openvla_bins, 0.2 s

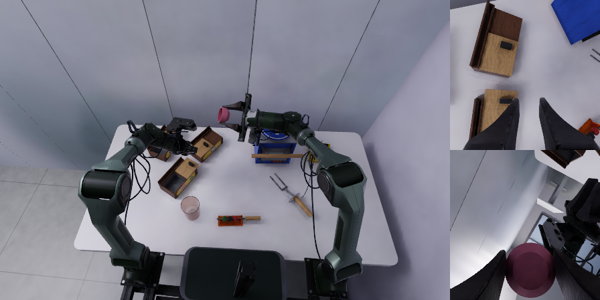R 1 -119 884, -95 -14 29, -17 98 -6, 51. L -133 1 982, 50 23 84, 82 17 -54, 23. Camera 981, 0 -56 -83

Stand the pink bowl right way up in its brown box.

128 128 128 129 130 127 26 139 106 105 123 156 95 61
